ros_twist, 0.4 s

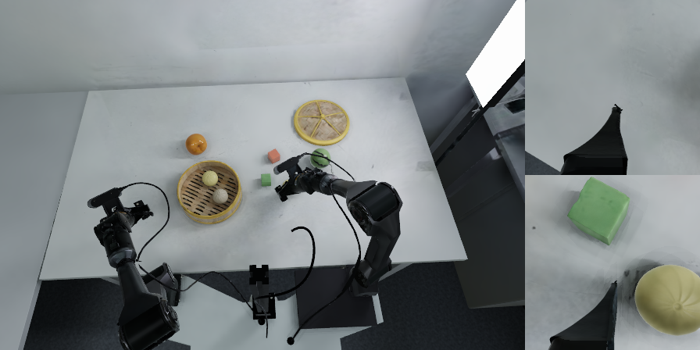R 326 -110 22, 36 21 -91, 50 -86 0, 88. L 195 401 151, 47 24 -85, 45 -89 0, 75. Camera -163 -1 1053, 46 -1 -89, -5 -100 -1

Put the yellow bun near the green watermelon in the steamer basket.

right_twist: {linear: {x: 0.000, y: -0.002, z: 0.000}, angular: {x: 0.00, y: 0.00, z: -0.01}}
right_gripper: {position: 0.012}
left_twist: {linear: {x: 0.000, y: 0.000, z: 0.000}, angular: {x: 0.00, y: 0.00, z: 0.00}}
left_gripper: {position: 0.075}
